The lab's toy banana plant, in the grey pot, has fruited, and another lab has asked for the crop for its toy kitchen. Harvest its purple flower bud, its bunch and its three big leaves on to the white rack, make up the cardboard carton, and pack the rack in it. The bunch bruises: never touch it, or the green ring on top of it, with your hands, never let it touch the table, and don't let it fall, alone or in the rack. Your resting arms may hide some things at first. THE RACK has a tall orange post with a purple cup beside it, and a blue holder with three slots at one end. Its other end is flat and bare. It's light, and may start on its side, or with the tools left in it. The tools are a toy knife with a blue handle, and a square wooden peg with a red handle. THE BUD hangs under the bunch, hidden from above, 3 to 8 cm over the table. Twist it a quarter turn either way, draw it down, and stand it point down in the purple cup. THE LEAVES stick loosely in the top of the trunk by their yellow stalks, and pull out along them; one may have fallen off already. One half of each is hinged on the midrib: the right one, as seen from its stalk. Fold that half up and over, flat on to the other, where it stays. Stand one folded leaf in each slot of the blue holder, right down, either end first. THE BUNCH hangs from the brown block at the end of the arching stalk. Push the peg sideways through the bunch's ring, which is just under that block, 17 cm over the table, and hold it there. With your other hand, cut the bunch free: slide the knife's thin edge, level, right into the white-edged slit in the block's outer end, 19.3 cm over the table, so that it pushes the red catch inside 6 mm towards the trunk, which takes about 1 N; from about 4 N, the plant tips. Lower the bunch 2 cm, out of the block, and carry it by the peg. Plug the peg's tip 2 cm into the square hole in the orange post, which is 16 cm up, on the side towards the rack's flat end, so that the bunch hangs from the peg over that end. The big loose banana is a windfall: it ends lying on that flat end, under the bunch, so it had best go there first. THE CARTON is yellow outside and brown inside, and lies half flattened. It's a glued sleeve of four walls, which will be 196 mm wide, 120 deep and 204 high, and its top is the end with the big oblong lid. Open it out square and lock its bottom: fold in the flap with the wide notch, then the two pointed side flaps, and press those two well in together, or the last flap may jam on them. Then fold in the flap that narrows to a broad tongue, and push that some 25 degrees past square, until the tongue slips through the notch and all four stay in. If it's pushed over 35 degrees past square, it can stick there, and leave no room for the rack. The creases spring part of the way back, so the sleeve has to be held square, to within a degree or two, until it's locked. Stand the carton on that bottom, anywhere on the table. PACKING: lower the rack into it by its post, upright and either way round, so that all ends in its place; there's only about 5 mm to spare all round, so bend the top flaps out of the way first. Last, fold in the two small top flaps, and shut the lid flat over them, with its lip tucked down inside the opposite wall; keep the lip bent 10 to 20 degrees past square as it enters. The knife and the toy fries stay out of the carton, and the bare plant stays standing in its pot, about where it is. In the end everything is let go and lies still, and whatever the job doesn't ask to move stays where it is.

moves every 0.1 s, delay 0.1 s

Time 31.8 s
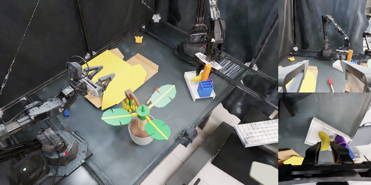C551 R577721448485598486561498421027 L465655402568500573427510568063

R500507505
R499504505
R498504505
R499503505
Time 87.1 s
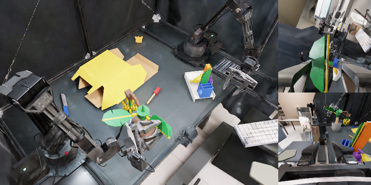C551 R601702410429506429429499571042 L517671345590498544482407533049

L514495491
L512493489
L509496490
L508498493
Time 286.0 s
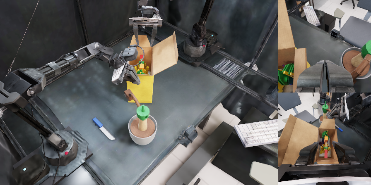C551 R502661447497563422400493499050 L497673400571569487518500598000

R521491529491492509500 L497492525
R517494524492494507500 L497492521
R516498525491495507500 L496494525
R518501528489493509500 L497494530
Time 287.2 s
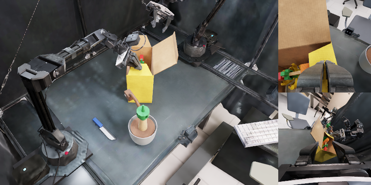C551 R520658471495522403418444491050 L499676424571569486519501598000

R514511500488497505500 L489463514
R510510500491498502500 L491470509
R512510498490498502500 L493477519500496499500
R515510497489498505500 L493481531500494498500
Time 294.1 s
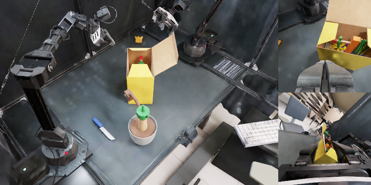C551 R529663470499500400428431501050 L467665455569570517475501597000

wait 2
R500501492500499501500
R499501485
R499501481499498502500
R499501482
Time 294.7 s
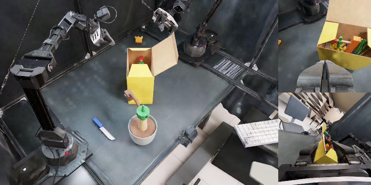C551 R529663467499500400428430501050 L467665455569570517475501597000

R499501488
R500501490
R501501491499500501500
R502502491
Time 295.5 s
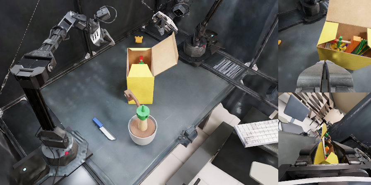C551 R528663460500499400429429500050 L467665455569570517475501597000

R502501497500500501460
R501501499500500501464
R502501499500500501483
R502501499
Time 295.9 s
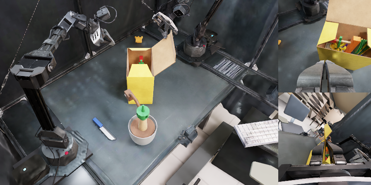C551 R528663460501499400429429500003 L467665455569570517475501597000

hold
hold
hold
hold
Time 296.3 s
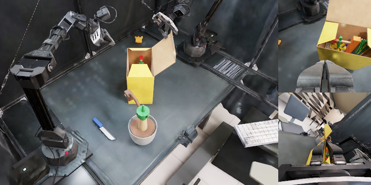C551 R528663460501499400430429500003 L467665455569570517475501597000

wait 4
R495495499500500492499
R490491499500499483499
R485488499501499478499
R483488499501499477499
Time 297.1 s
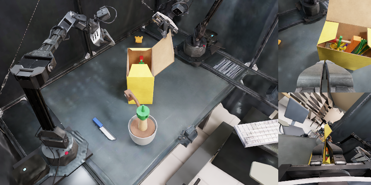C551 R527661459500499400422438501003 L467665455569570517475501597000

R481490499501500477499
R481491500501500477499
R479492500501500477499
R479493500501500477499
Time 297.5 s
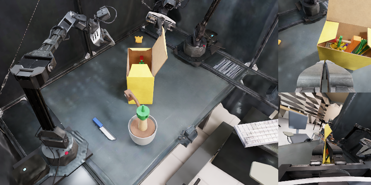C551 R521658459500499400407463500002 L467665455569570517475501597000

R478495500501500477499
R478496500501499477499
R478498500501499477499
R478498500501500478499
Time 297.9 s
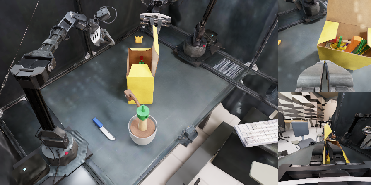C551 R514656459500499400400492500002 L467665455569570517475501597000

R478500500501500478499
R479501499501499478499
R479502499501499478499
R479503499501499478499
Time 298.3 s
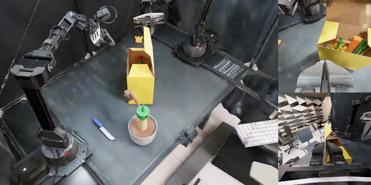C551 R507657459500499400402521500002 L467665455569570517475501597000

R480505499501499478499
R481506499501499478499
R481507499502499479499
R482508499502499479499
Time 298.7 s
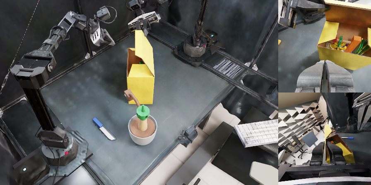C551 R500659459500499400413549499002 L467665455569570517475501597000

R483509499501499479499
R484510500501500479499
R485511500501500479499
R486512500501499479499
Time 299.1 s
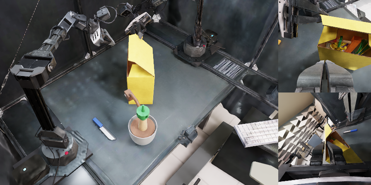C551 R495663459500499400431572499002 L467665455569570517475501597000

R490507500501499488499
R492506500501499489499
R493507499501499489499
R493507499501499488499
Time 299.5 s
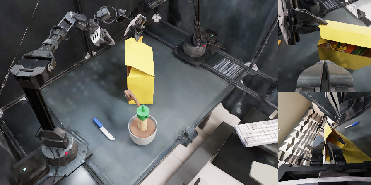C551 R492667459501499400447585499002 L467665455569570517475501597000

R495504500501500493499
R496503499501500494499
R496503499501500494499
R495505500501499492499
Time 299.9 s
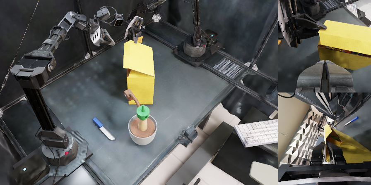C551 R490670459500499400459591499002 L467665455569570517475501597000

R495504500501499493499
R495503500501499494499
R496501500501500497499
R497498500
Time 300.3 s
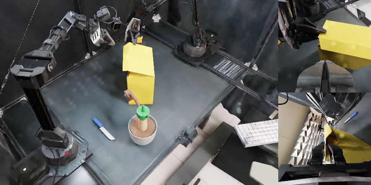C551 R489672459501499400469595499002 L467665455569570517475501597000

R498497501
R498496501
R498497501
R498496500
R498496501
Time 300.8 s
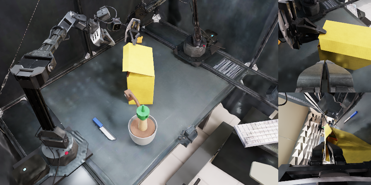C551 R489672458501500400470595499002 L467665455569570517475501597000

R499498501
R499498501
R499498501
R500498501
R500498501
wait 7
L514505496500498500500
L526507493501497500500
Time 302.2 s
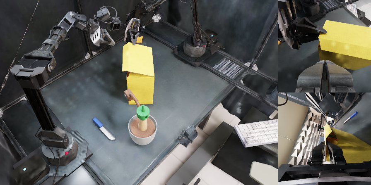C551 R489672458501500400469595500002 L467665455569570518474501596000

L530509491
L527511491500500501500
L519512495500499501500
L513514497
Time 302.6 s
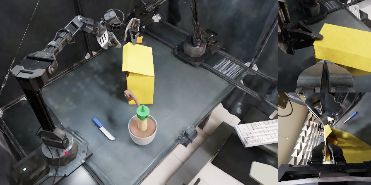C551 R489672458501500400469595500002 L475668453568570521471500596000

L511515498
L507512498
L507512498
L509511498
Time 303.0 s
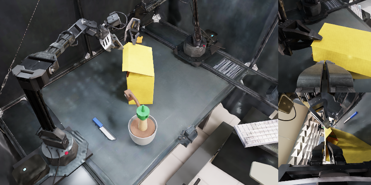C551 R489672458501500400469595500002 L477671453567570522469500595000

L510513498
L511513498
L512513498
L514514498
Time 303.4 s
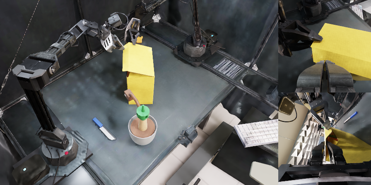C551 R489672458501501400469595500002 L478671454567570523469499595000

L513513497
L511511495
L509510495
L509511495
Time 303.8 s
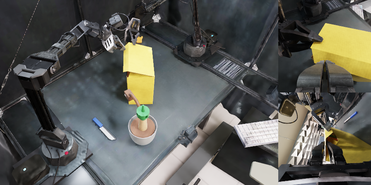C551 R489672458501501400469595500002 L479672454567570524468498595000

L509510495
L509511495498502500500
L509509495
L507507495
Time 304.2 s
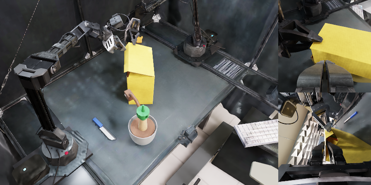C551 R489672458501501400469595500002 L480673454567570523468499595000

L505505496
L504504496
L503502497
L503499498
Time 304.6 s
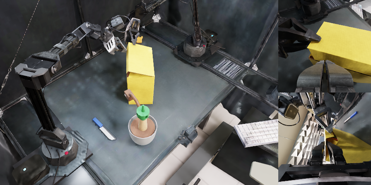C551 R489672458501501400469595500002 L481675454567570522469500595000

L502499499
L502499499
L502498499
L501498500
L502498499
L501498500
hold
L501498500
L502498500
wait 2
L504497500
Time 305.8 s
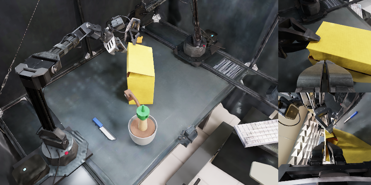C551 R489672458502500400469595500002 L481675453567571522469500595000

L506497500
L506497500
L504496501
L503497501
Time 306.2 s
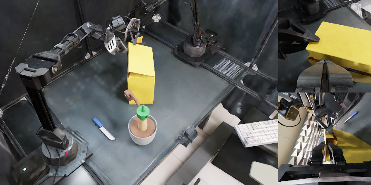C551 R489672458502500400469595500002 L482675453567571521470500595000

L503497501
L503496501
L502496501
L502497501
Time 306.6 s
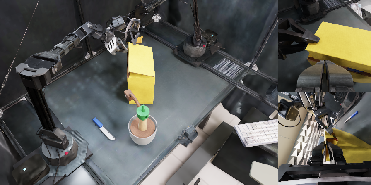C551 R489672458502500400469595500002 L482675453567571521470500595000

L502498500
L501497500
L501497500
L501498500
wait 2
L501498500
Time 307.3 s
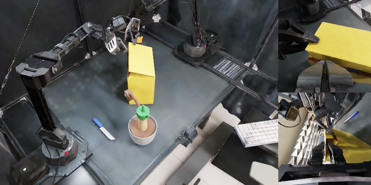C551 R489672458502500400468595500002 L482675453567571521470500595000

L501498500
hold
hold
R499504501500500496499 L500501500
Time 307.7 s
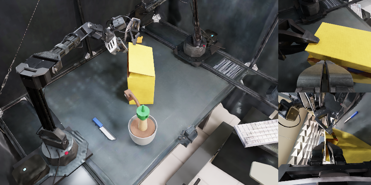C551 R489672458502500400468595500002 L482675453567571521470500595000

R498507501500500493499 L498505500
R498507500500500492499 L498506500
R498507500500500494499 L497506499
R499507500501499496499 L497506499
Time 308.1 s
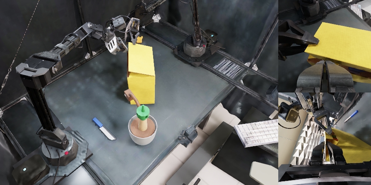C551 R489672458501500400472596499002 L483675453568570522470499595000

R499507500501499497499 L497505499
R499507500501500497499 L497505499
R499507500 L497506500
R499506499 L497504500
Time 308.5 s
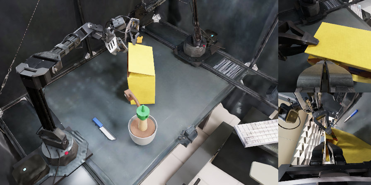C551 R489672458502500400474596499002 L483675453568570522470499595000

R499504500 L497505499
R499504500 L497504500
R499504500 L497504499
R499504500 L497504500
R499503500 L497503500
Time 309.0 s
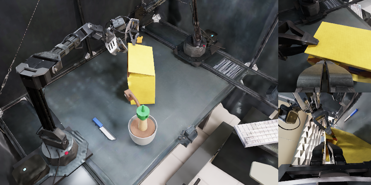C551 R489673458502500400475597499002 L483676453568570522470499595000

R499503499 L497502500
R499503500 L498502500
L498502500
R500503500 L497502501
R499502500 L498502500
L498501500
R499502500 L498502500
L498500501
R500502500 L498501501
R499502500 L498501501
R499502500 L498501501
L498501500
L497501501
L497500501
L496500501
R500502500 L495501501
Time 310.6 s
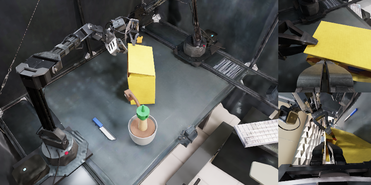C551 R488673458501500400476597499003 L483676453568570521470500595000

R500504500501499498499 L495502502
R500505500500499496499 L495504502
R500507499501499495499 L495504502
R500508499501499494499 L496506502
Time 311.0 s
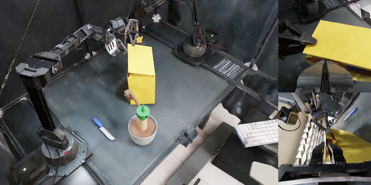C551 R488674458501500400478598499003 L482677453568570521471500596000

R501508500501499496499 L497504502
R502506500 L497502503
R503506500 L498501502
R503506499 L498501502
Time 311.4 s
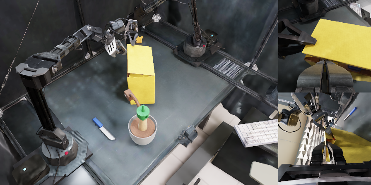C551 R487674458501499400481598499002 L482678452568570521471500596000

R502506500 L498502502
R502506500 L498501502
R503506500 L498502502
R503506499 L498500502
R503506499 L498501502
R502506500 L498500502
R503506499 L498501502
R503506499 L498501502
R503506499 L498500501
R503506499
R503506499
R503506499 L498500501
R503506499 L498500501
R503506499
R503506499
R503506499
R504506500
R503506499
R504506499
R504506499 L498499500
R504506499 L497500500
R504506499 L497500500
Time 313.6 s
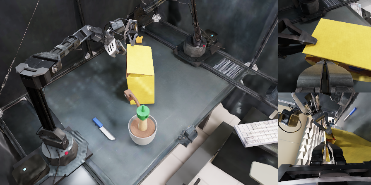C551 R487674458501499400481598499002 L481678453568570521470500595000

R504506499 L498500500
R504506499 L498500500
R504506499
R504506499
R504506500
R504505499
R504505499
R505506499 L498498501
R505506499
R505506499
R505506499
R505506499
R505506499
R505506499
R505506499
R505505499
R505506499
R507504499501499502499 L503498500500500501500
R509502499500499505499 L506496500500500503500
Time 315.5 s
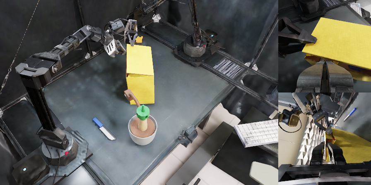C551 R487674458500499400482598499002 L481679453568571521470500595000

R511500500500499508499 L508494500500500504500
R512498500500499509499 L512492499501501504500
R511497499500499506499 L511496498501502502500
R510497498500498504499 L512497498
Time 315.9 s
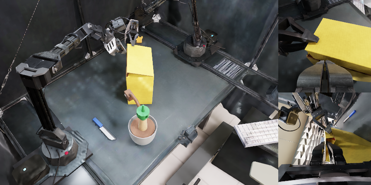C551 R487674459499499400475597499002 L480677454564574522468499595000

R510499497500498503499 L511499497
R510499497500497502499 L512499497
R509498497500497502499 L512499496
R509499497500497502499 L511499496
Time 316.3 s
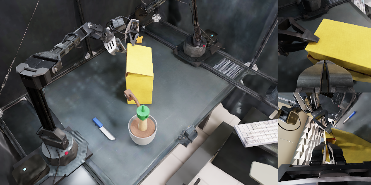C551 R488674459498498400474597499003 L480677454564574522469498595000

R508499497 L511501496
R507500497 L508500497
R504500498 L506502498
R502501499 L503502499
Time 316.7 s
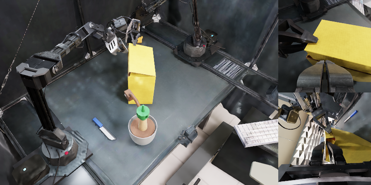C551 R489673459500498400472596498003 L482676453564573522470498595000

L502502499
L501502499
hold
hold
hold
hold
L501502499
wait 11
R499500499
R497501499501500499499 L500502500
R497502499 L500503500
R496502500500501498499 L499502500
R495504500500501496499 L498505500
R494506500501501495499 L496506500499500499500
R494509499501500494499 L494508500499500498500
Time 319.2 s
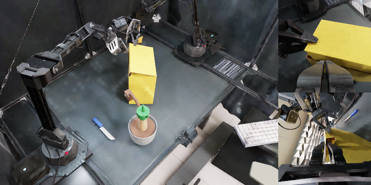C551 R490674459501498400473596498003 L483676453565573521470498596000

R493509499500500494499 L493509499500500497500
R495508499500500495499 L495508499
R496507499501500497499 L497505499
R496506499 L497503498
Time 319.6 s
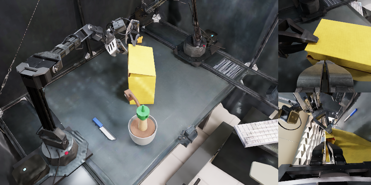C551 R489674459500498400477597498003 L482678453567571521470499596000

R497507500501500497499 L497504498
R497507500501500497499 L497502498
R496506500501500497499 L497503498
R496506499 L497503498
R497507499501500497499 L497503498
R497507499501500497499 L498503498
R496507499501500497499 L497503498
R496507500501501497499 L497503498
R497506499501500497499 L497503498
R496506499501500497499 L497503498
R496507499501500497499 L497503498
R496507499501500497499 L499502498
R496507500501501497499 L501501498
R497506500 L504501498
R496507499501500497499 L506500498
R496507499 L505500498
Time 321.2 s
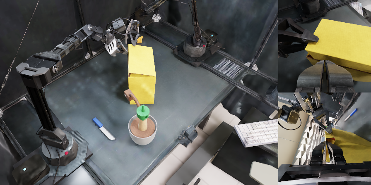C551 R489674459500498400477597498003 L482678454567571522470500595000

R496507499501500497499 L505499498
R497507500501501497499 L505499498
R496507500501501497499 L505499498
R496507499501500497499 L505499498
R497507499501500497499 L505499498
R497507499501501497499 L505500498
R497507499501500497499 L505500498
R496507499501500497499 L505499498
R497507500501501497499 L505499498
R496507500501501497499 L505499498
R496507499501500497499 L505499498
R497507499501500497499 L505499498
R497506499501500497499 L506499497
R496504500 L507499497
R497503499501500497499 L507499497
R497502499 L508498497
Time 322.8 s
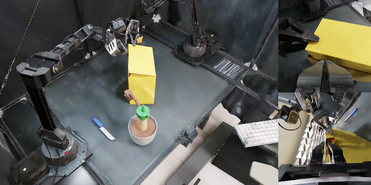C551 R489674459501498400477597498003 L482678454566572522469500595000

R497502499 L507499497
R497503499 L507499497
R497502499 L507499497
R497502499 L507499497
R497502499 L507499497
R497502499 L507499497
R496502500 L508499496
R497503499 L507499497
R497502499 L507499497
R497503499 L508498497
R497502499 L508499496
R497502499 L508498497
R496502500 L507499497
R498501499 L507498497
R499499499501500499499 L506497497
R500498499 L507498496
R500497499500500500499 L506497497
